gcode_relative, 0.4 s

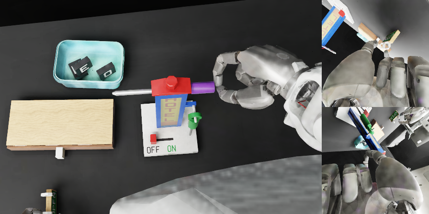R 415 -88 246, 8 61 -79, -99 12 -1, 0, tips -37 -92 189, -38 -95 189, -24 -79 96, -4 -83 91, 16 -88 80. L 245 287 73, 65 -23 -72, 33 94 0, 34, tips -46 73 198, -45 115 197, -25 76 99, -5 79 94, 14 82 84. Camera 191 54 871, 31 -5 -95, -17 -99 0

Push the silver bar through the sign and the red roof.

T2 G91 G1 X-1.4 Y5.1 Z-3.0 A0.3 B0.6 C1.1 S36.4
